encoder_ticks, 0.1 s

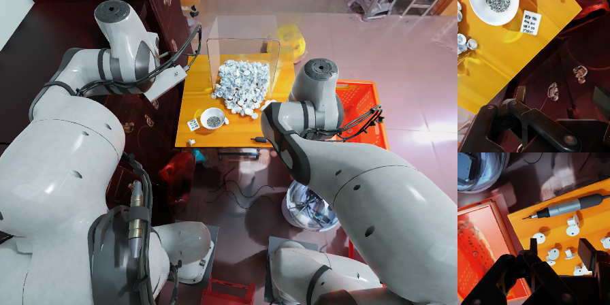R joints -1 -17 12 -142 1 134 23, 469 -124 170, 15 -1 -99, 23 97 2, 57. L joints 18 -17 -3 -129 5 125 -38, 500 364 273, 20 15 -97, -75 66 -5, 87. Camera 67 0 845, 36 12 -92, 16 -98 -7
2038,1860,2185,435,2063,3572,2305,57,2254,1857,2015,585,2110,3472,1620,87

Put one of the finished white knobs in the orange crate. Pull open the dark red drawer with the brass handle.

2037,2090,2220,622,2024,3527,2427,58,2281,2000,1995,718,2172,3483,1387,45
